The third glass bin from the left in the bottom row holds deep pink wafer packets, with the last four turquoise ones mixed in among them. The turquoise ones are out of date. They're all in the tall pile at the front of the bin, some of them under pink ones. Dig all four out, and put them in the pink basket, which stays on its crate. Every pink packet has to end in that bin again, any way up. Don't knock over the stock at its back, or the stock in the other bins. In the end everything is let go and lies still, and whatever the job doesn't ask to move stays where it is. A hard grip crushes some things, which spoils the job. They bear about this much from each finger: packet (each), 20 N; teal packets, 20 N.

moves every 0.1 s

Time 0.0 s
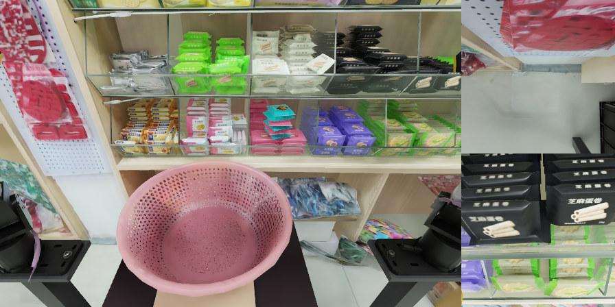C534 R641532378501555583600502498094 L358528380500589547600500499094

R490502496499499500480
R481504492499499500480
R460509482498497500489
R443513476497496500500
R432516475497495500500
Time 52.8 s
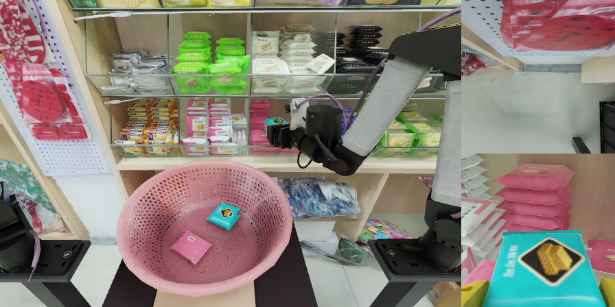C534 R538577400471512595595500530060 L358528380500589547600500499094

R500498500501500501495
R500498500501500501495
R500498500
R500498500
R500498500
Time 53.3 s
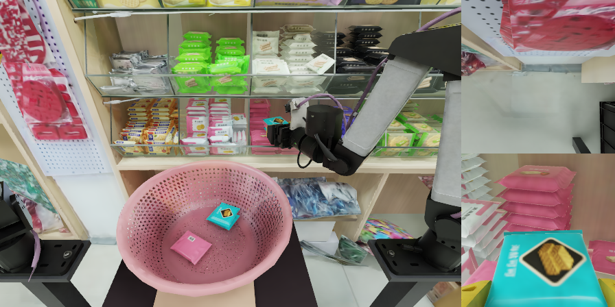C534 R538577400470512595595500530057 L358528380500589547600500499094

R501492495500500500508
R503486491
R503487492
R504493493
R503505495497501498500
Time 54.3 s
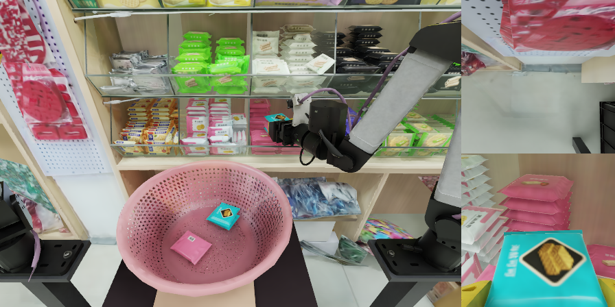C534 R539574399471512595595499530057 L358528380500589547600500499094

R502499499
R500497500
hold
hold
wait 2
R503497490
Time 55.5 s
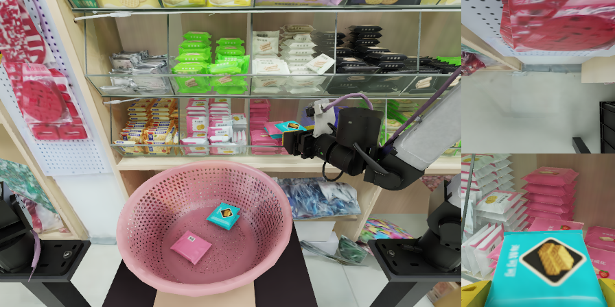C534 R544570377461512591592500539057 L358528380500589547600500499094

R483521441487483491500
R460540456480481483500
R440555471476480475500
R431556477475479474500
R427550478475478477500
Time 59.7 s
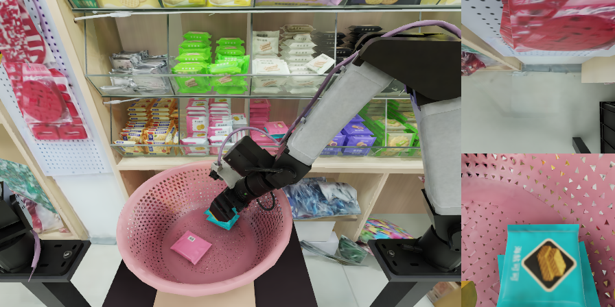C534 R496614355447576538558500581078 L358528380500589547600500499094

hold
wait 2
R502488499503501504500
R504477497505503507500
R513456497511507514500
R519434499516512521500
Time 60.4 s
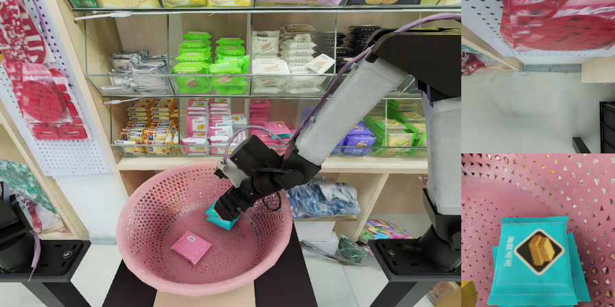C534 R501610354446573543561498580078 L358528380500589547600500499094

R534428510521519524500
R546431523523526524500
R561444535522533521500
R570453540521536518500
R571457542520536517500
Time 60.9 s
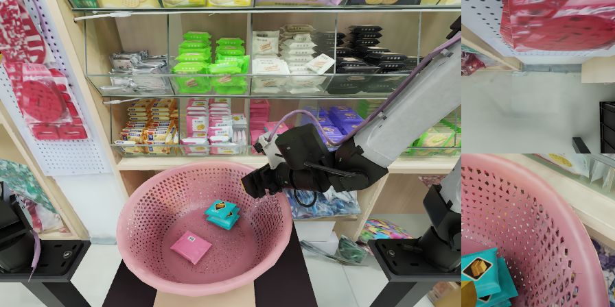C534 R520591362452547574582494557078 L358528380500589547600500499094

R571459543520536516500
R557464540517532514500
R545469538514528512500
R527476534510522510500
R516483531507518507500
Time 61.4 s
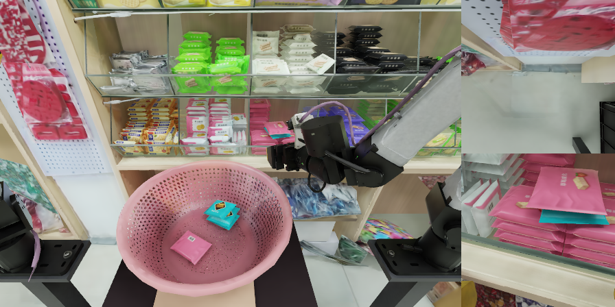C534 R539581377478529593597496524078 L358528380500589547600500499094

R505489526505513505500
R501490522504510505500
R501492516503508505500
R501494513503507504500
R501495508502505504500
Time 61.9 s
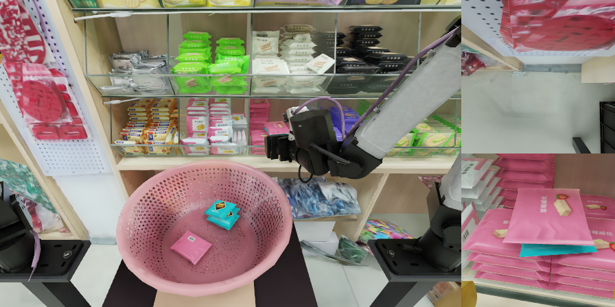C534 R539580385488527596599497514078 L358528380500589547600500499094

R502496505502504503500
R503495503502503503500
R502495502502502503500
R502495502502502503500
R501495502502502503500
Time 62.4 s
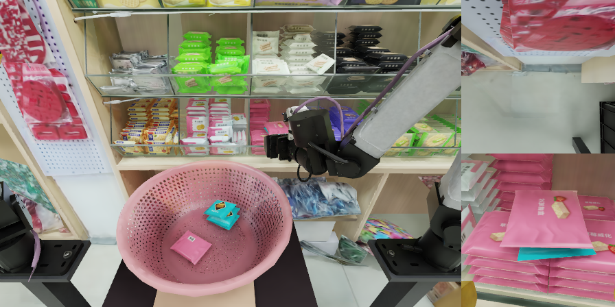C534 R539580385489526596599497513078 L358528380500589547600500499094

R501496502501502503500
R501497501501501502500
R500498501
hold
hold
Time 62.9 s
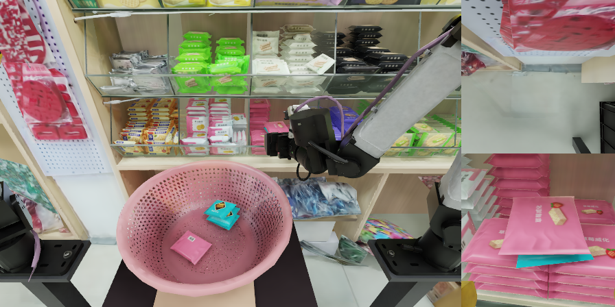C534 R539579386489525596599499511078 L358528380500589547600500499094

hold
hold
R499501512500501500500
R498502522
R495502527
R492502523
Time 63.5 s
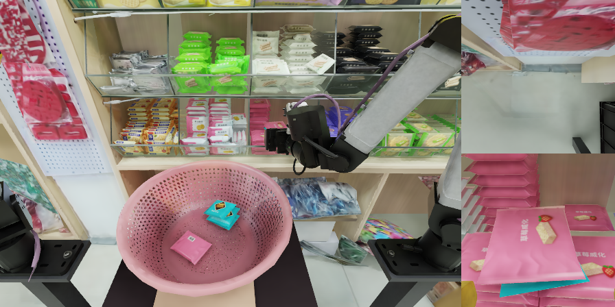C534 R540579393494524597600500506078 L358528380500589547600500499094

R491501513500496499500
R491501510499496499500
R492502509499496498500
R492503510499496498500
R493505509499496497500
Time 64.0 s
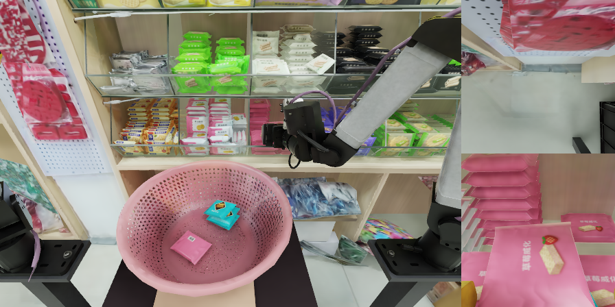C534 R539579398494524597600501505078 L358528380500589547600500499094

R493505507499496498500
R493503507499496498500
R493502508500496499500
R494502506500496498500
R494503503499496498500
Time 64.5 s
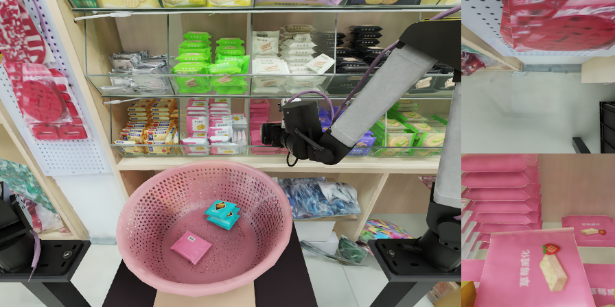C534 R539580401494524597600501505078 L358528380500589547600500499094

R494502500499496498500
R494501499499496498500
R494502499499496498500
R495502499499496498500
R496502499499497498500
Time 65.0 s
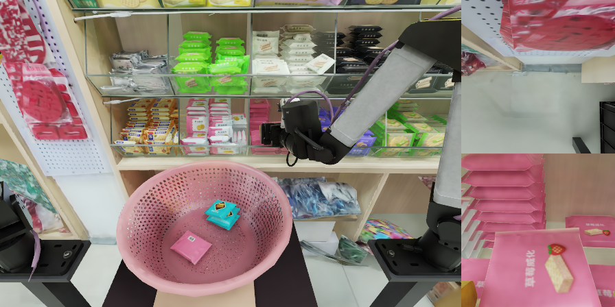C534 R538580401492524597600501508078 L358528380500589547600500499094

R497501499
R498501499
hold
hold
hold
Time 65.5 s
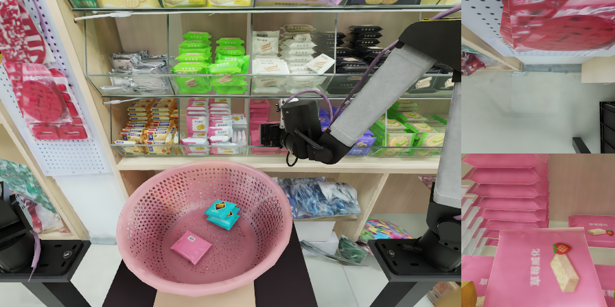C534 R538581401491525596600499509078 L358528380500589547600500499094

hold
hold
hold
hold
R501499500501500501495
R501499500501500501495
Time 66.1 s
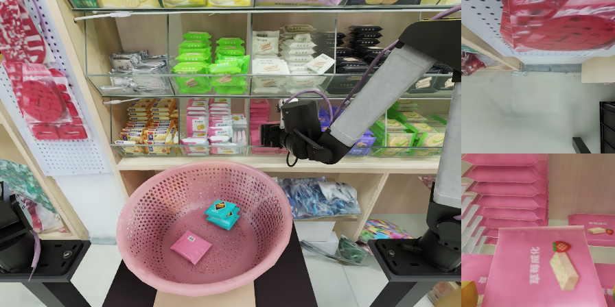C534 R538581401492525596600499509075 L358528380500589547600500499094

R501499500501500501495
R500499500501500501495
R500499500500500500495
R500500500500500500495
R500500500500500500495
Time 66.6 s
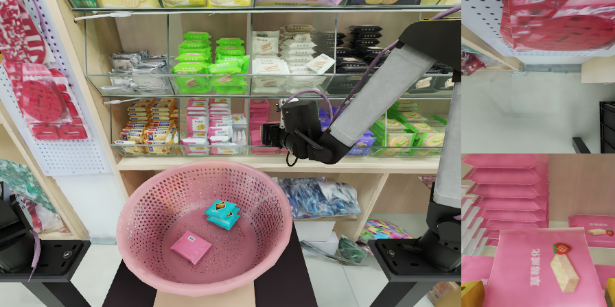C534 R538581401491525596600500509067 L358528380500589547600500499094

R500500500500500500495
R501500500500500500495
R500500500500500500495
R500501500500500500495
R500500499500500500495
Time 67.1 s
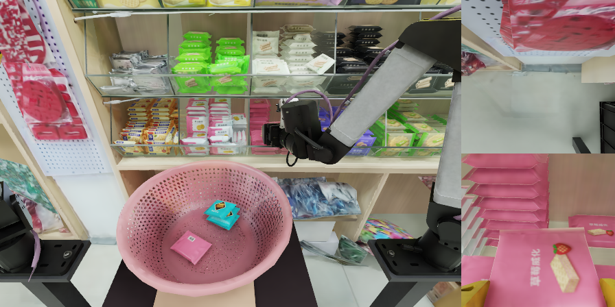C534 R538580401491525596600500509059 L358528380500589547600500499094

R500501500500500500495
R500501500500500500495
hold
hold
hold
R501494495500500500508
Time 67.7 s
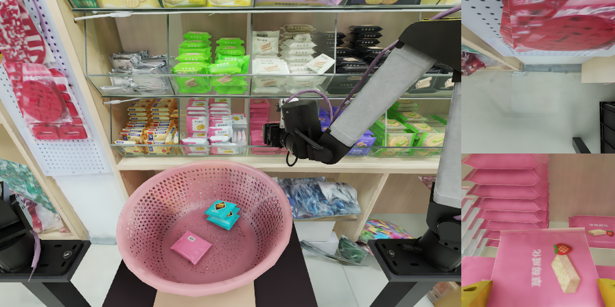C534 R538580401491525597600500509056 L358528380500589547600500499094

R502487491
R503487492
R503488493
R503494495
R504499495
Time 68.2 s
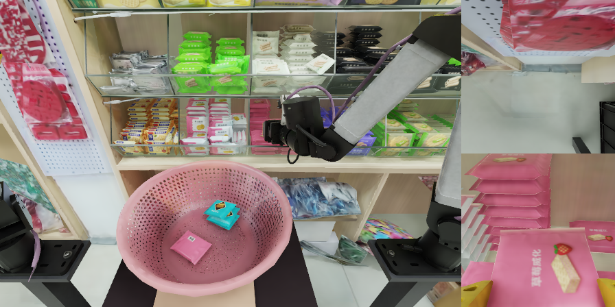C534 R537578400491524597600500510056 L358528380500589547600500499094

R503499495
R503497496
R502497499
R502498500
hold
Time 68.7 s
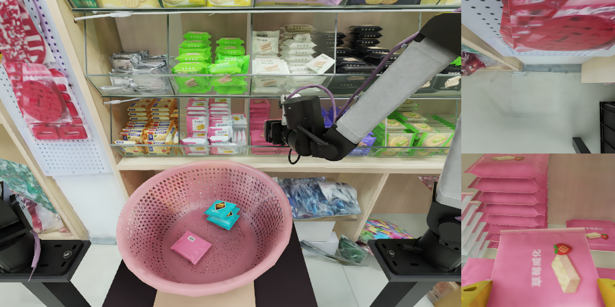C534 R538577399492525597600499509056 L358528380500589547600500499094

hold
hold
hold
hold
R501498489
R502495479
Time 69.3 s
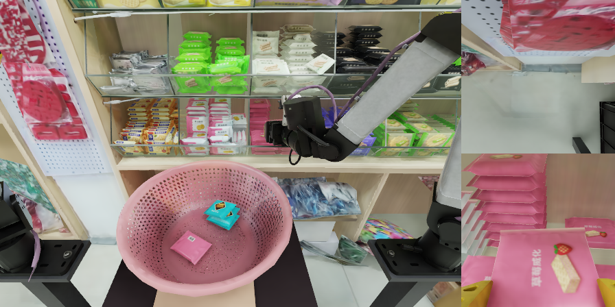C534 R538577398492525596600499509056 L358528380500589547600500499094

R504495457499495500500
R506495444499492500500
R505500431498488499500
R501503427497486498500
R482512432494483496500
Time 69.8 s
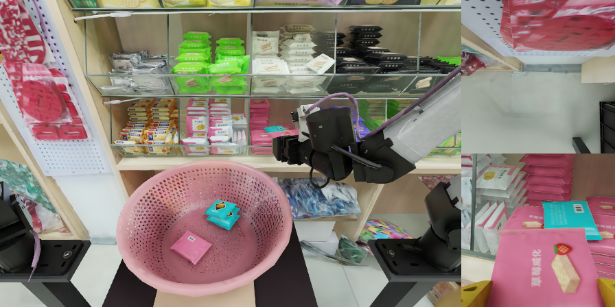C534 R537574371473525593596501527056 L358528380500589547600500499094

R467519439492482493500
R452527450490482490500
R442529457489481489500
R433525462489481490500
R429526460488479491500
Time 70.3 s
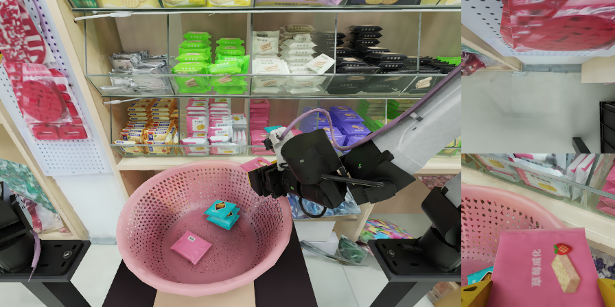C534 R516582350454539580586496552056 L358528380500589547600500499094

R428527456488477491500
R428529454488476491500
R429533455487475490500
R429537457487475490500
R439547467488479490500
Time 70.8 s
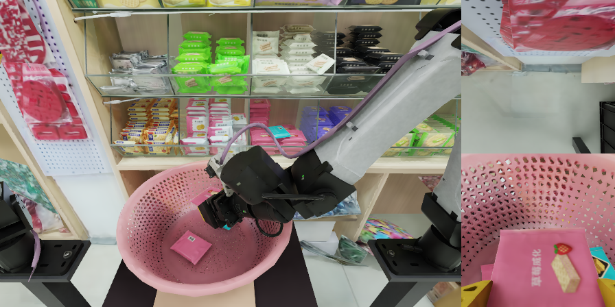C534 R488592335439553558568499573056 L358528380500589547600500499094

R450556476490483489500
R467558487493488490500
R478555495495492492500
R485543500496494495500
R485533502498496498500
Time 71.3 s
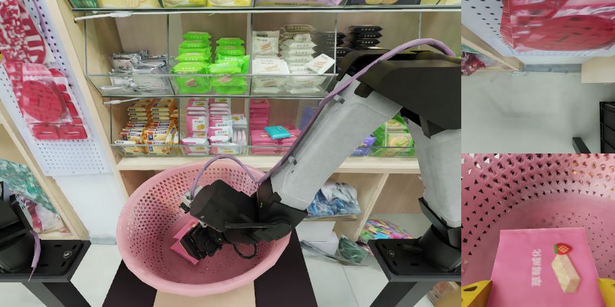C534 R480613330441565547560498580056 L358528380500589547600500499094

R486523503499497501500
R487519501499497502500
R489516500499497502500
R490515501500497501500
R491512501500497501500
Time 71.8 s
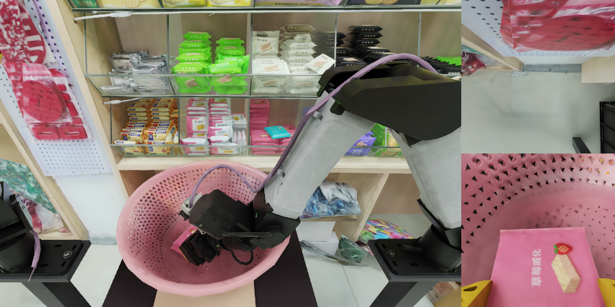C534 R479618331440565546560499580056 L358528380500589547600500499094

R491509501
R491506501
R492506501
R493507501
R493507501
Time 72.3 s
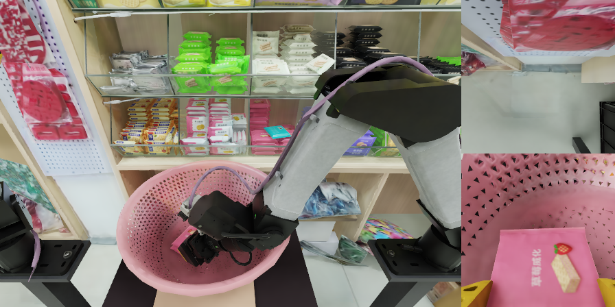C534 R477619331439565545559499581056 L358528380500589547600500499094

R495506501
R497504501
R498501500
hold
hold
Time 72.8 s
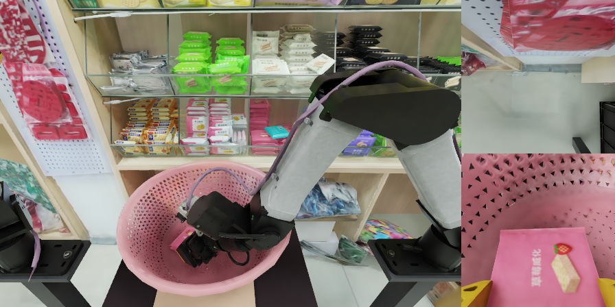C534 R476620331438565544558499582056 L358528380500589547600500499094

hold
hold
hold
R501501500500500500525
R501501500500500500525
R501501500500500500515
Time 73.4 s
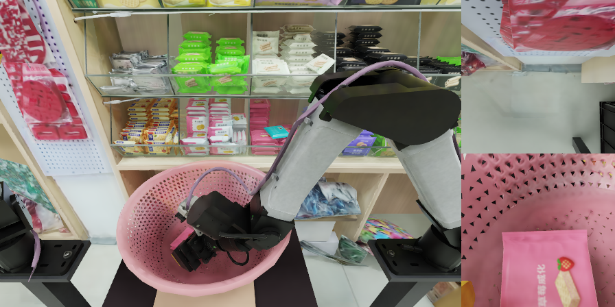C534 R476620331438565544558500582080 L358528380500589547600500499094

R502501500
R502502500
R502502500
R502502500
R502502500
R502501500
R502501500
R502501500
R502501500
R502501500
R502501500
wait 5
R501490499501501501495
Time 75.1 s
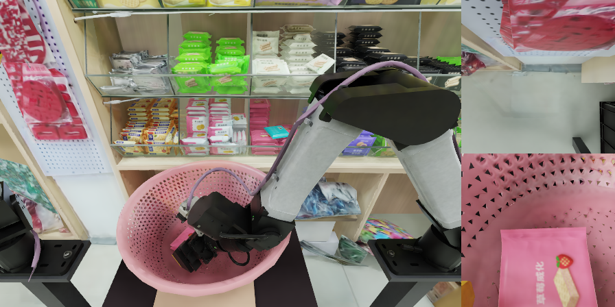C534 R477620331438565544558499582080 L358528380500589547600500499094

R503480498502502502495
R507457497504504505495
R508434497506507509500
R518418505508511512500
R530416514509515513500
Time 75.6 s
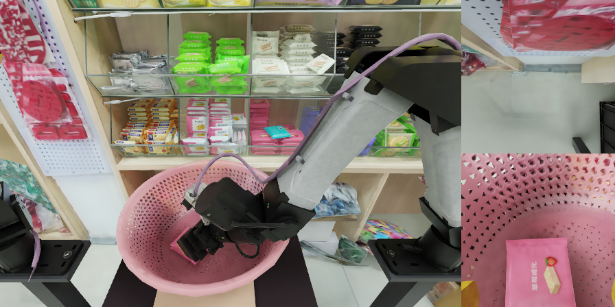C534 R481605330436559550561499579075 L358528380500589547600500499094

R551438531508520509500
R563459542507522506500
R569473548506523504500
R570476553506523504500
R567472551507523507500
